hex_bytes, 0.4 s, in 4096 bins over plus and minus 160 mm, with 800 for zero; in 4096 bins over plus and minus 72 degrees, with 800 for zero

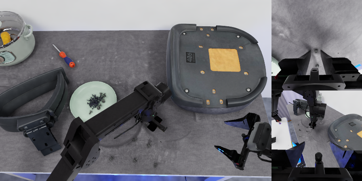R 261 667 213, -70 57 43, 52 -1 86, 87. L 24 830 314, -1 100 -2, 76 -1 -65, 34. Camera 850, -2 87 49, 100 2 0

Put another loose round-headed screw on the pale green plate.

8008008008008008000027FA7F781C8017FD7FBFFF
